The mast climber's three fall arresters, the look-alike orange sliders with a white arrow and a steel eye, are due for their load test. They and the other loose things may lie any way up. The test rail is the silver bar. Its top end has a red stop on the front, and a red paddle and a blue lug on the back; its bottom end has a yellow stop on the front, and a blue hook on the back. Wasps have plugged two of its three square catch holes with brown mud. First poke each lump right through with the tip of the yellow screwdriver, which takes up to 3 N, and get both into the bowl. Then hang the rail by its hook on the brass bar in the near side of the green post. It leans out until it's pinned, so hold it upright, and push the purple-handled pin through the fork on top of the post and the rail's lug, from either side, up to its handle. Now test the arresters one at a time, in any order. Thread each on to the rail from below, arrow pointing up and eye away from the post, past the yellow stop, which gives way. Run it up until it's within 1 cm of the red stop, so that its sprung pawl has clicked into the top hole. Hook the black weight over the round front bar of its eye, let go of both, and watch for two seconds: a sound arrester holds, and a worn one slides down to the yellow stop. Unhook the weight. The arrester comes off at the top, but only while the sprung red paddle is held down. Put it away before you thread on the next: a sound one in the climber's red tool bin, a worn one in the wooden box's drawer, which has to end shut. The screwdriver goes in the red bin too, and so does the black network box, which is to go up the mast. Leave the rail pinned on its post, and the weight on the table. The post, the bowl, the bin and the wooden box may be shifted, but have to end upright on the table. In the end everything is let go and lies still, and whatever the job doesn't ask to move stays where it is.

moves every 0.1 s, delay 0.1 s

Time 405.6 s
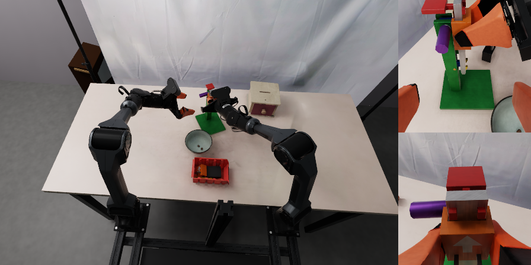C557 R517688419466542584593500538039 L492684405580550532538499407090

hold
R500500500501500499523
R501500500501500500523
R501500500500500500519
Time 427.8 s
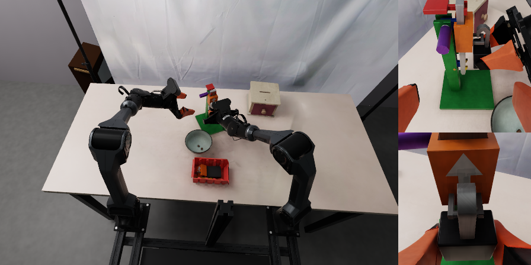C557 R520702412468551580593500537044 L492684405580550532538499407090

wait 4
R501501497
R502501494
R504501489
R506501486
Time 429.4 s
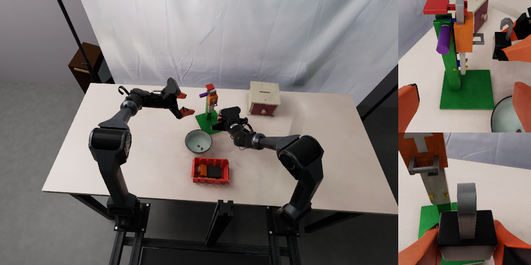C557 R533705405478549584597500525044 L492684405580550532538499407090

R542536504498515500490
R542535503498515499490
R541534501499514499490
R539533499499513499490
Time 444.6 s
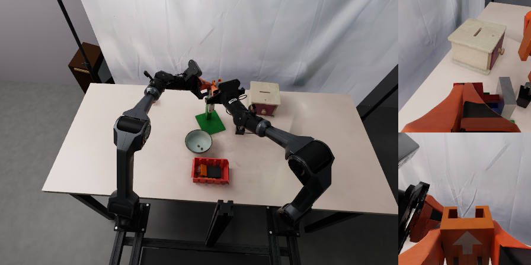C557 R520664414463522590593501538039 L514677427584542534537500407000

R496512490479490503490 L488465480
R497510491478491504490 L482467470500500501500
R498507490480492504490 L477471465500500501500
R498506490483493503490 L478477467
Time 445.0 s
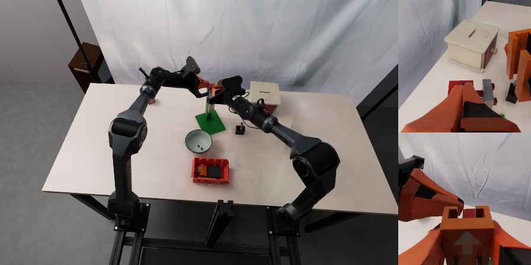C557 R520666412454537581589513544039 L511670421583545533537500407000

R498510486481493501490 L479494474500500501500
R498515481479493500490 L479508480500501502500
R496520477478494500490 L481520491
R494524475479495499490 L485525501501500501500
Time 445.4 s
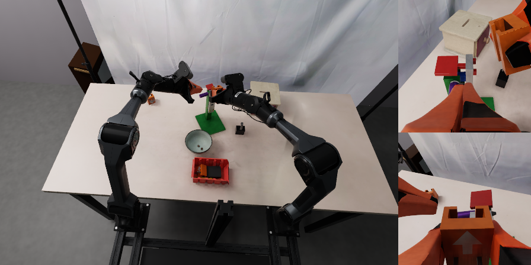C557 R519669408448551569585525546039 L503672413581549531537499407000

R493523476482496499490 L489523506
R493526472480497498490 L491524508501499499500
R492529468478497498490 L491526509
R494533463475497496490 L495518509
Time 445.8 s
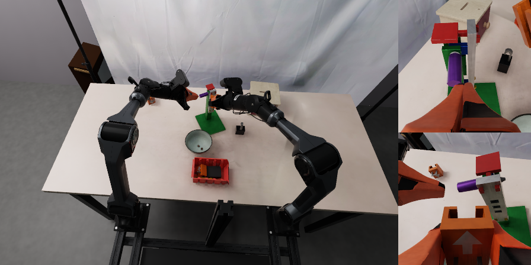C557 R519675401447563556584534541039 L499682414581551530535499406000

R496533461474497495490 L499510507501499499500
R499533460474498494490 L504501506
R501533460474500493490 L507495506
R505532460474501491490 L507492507502498498500
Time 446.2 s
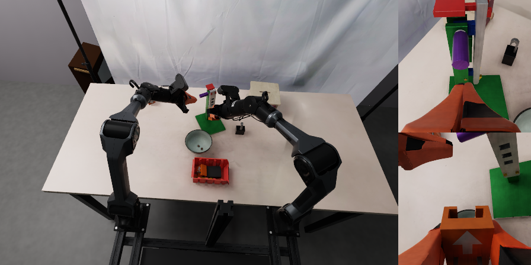C557 R518683389448577538585541532039 L499689415580552529535498406000

R507531459474502490490 L508490506502499498500
R508531458475502489490 L506490504
R508531457475503488490 L504490503501499498500
R505534457477503488490 L502491503
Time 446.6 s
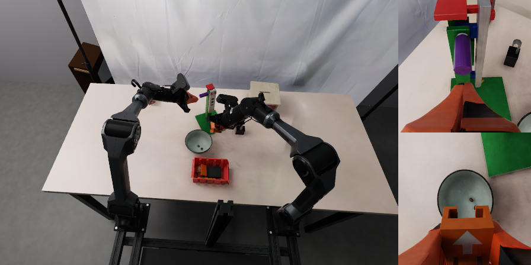C557 R520690378457588520590540519039 L500689416580552530535499406000

R503537456479504488490 L502491503501498498500
R501534461482503490490 L502492502
R502534460483503489490 L503492503
R503535459483503488490 L504492502
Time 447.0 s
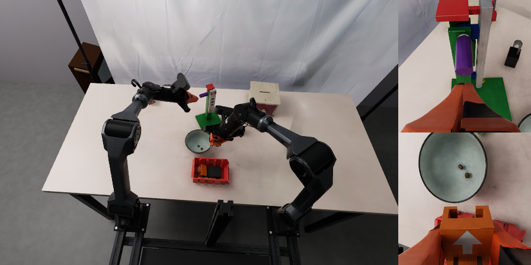C557 R520698367466594505594534507039 L500689417580552530536499407000

R505534459484503487490 L505492502
R508534458484504486490 L504494502
R509534457484504485490 L504495503
R509529464486503487490 L503496503
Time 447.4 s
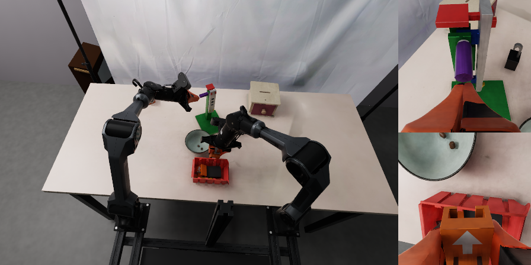C557 R519706356475597495597525499039 L501688417580551531536499407000

R509531471487502487490 L504496503
R509534475488501487490 L504498503
R509538481488501487490 L504499502
R508539485489500487490 L503500502
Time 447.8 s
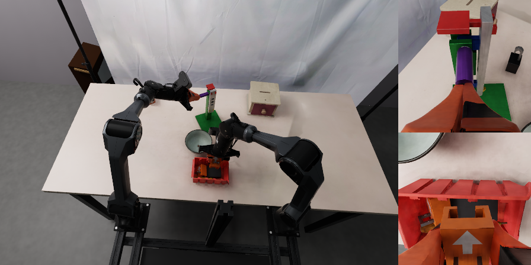C557 R520715350485598486599514494039 L502687418580550531536500407000

R507534488490499489490 L503500501
R505527490492499491490 L503500501
R504518492494499494490 L503500501
R504513493495499495490 L503500501
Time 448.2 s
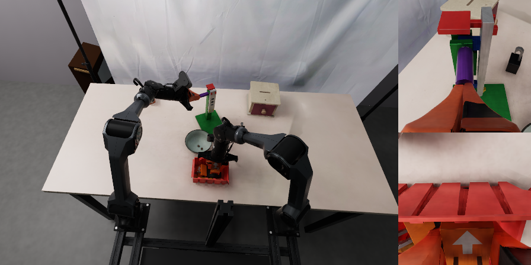C557 R521724348494598479600505493039 L502687418580550531537500407000

R503509493496499496490 L493500498
R503506493496499497490 L482500494
R503505493496500497490 L476507491500501503500
R503505493496499497490 L475511488501503506500
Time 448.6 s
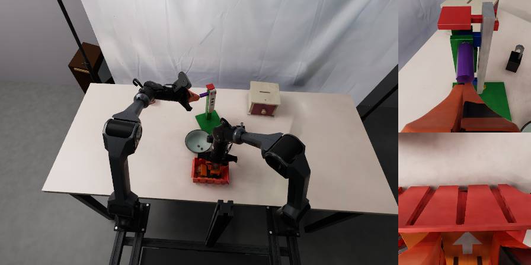C557 R521726348495597478600503493039 L501688417580551531537499407000

R503505493496499497490 L477519488502505513540
R503504493497499498490 L480528488502508518540
R503501494497500498526 L478534490502509522540
R502500496498500499526 L476536493503509524533
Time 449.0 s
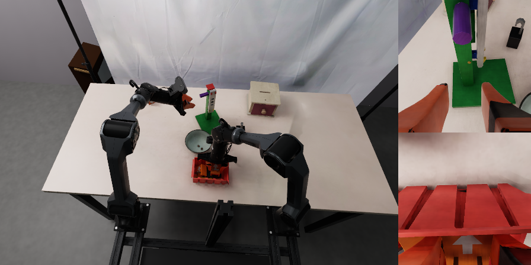C557 R522727347497597476600502493040 L494695415574561528532504405039

R502501497499500499521 L473537496503509525519
L472536498504509525507
L470534500504509524500
L469531501504509524500
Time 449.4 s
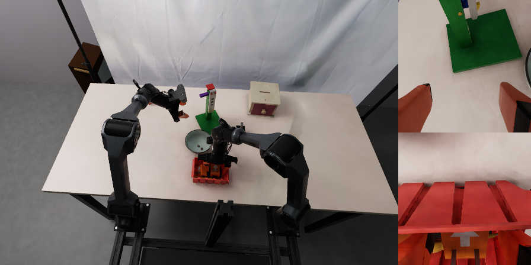C557 R522727346497597475600501493063 L486706413559577524519515403065

L468528502504510524500
L467526503505510524500
L467523505505510524500
L466521506505510523500
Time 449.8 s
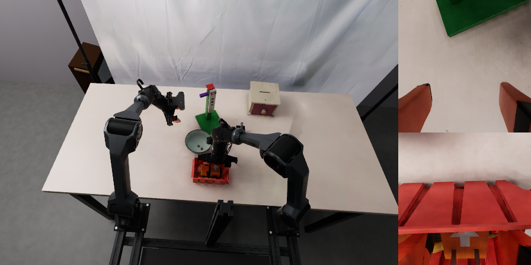C557 R522727346498597475600501493063 L477715414541589522504523403065

L466519508505511523500
L466516509505511523500
L466513510506511523500
L467511511506511523500
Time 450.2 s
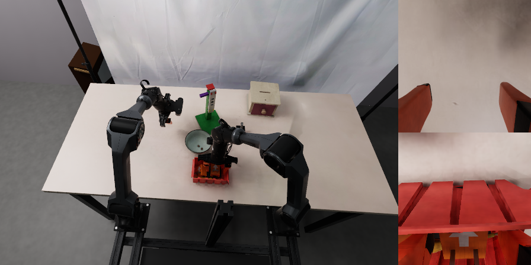C557 R522727346498597475600501493063 L467721416521595524486527405065

L467508513506512523500
L468506514506512523500
L469504516506513522500
L470502517506513522500
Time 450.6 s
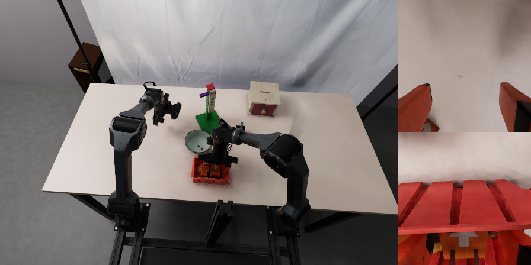C557 R522727346498597475600501493063 L458724421502596529466528410065

L472500518506513522500
L474497518506514522500
L476495519506514521500
L477494520506514521500
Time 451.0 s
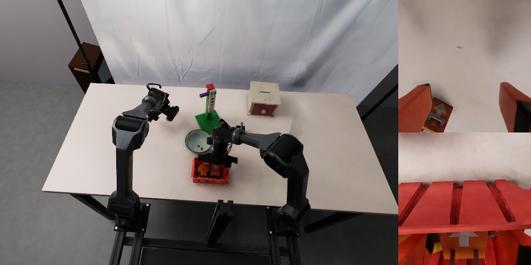C557 R522727346498597475600501493063 L451725426486592536447524419065

L479493521506515521500
L482492521506515521500
L485490521506515520500
L487490520506514519500
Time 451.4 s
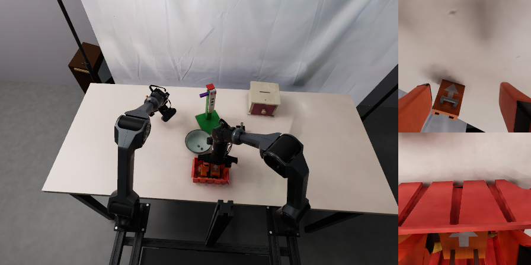C557 R522727346498597475600501493063 L446723433474585546431517430065

L490491516504511515500
L492492513503509512500
L493493511503508511500
L494493511503508510500
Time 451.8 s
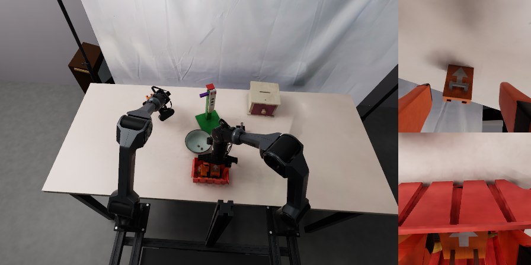C557 R522727346498597475600501493063 L444721438468578553421509439065

L495493510503508510500
L495495508502506508500
L495495508502506508500
L496495508501506508500
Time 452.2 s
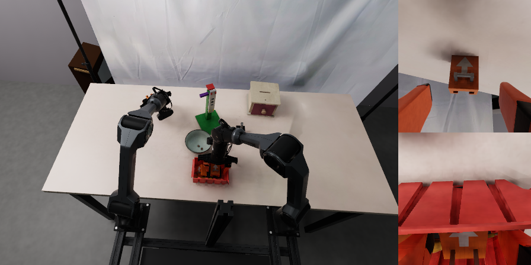C557 R522727346498597475600501493063 L443720441466574558416504446065

L496495506501505506500
L497496504501503504500
L496497502500502503500
L496497501500502503500
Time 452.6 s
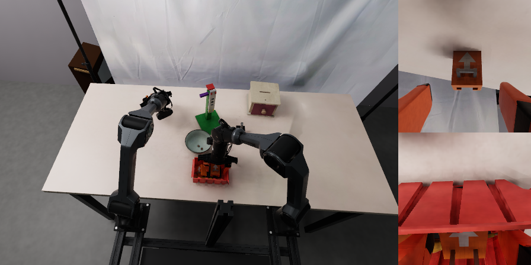C557 R522727346498597475600501493063 L443719442466572560414502448065

L496497501500502503500
L496498501500501503500
L496498501
L497499500
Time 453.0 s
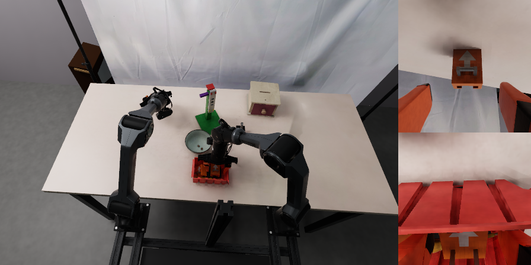C557 R522727346498597475600501493063 L443719443465572561414501449065

L498499500
hold
hold
R500485500501500502500 L493508507
R500470500503500505500 L488516515
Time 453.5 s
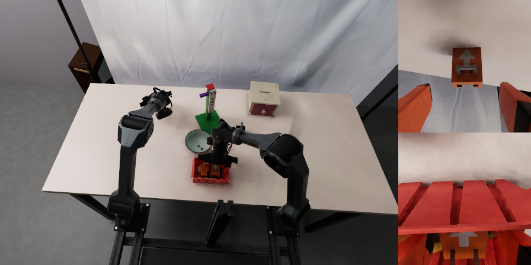C557 R522727346498597475600501493063 L443719443465571561413500450065

R500468501503500505500 L489517514
R508465503503504504500 L487518515500499500500
R515465506502507504500 L488518517
R526468511500514503500 L490516517
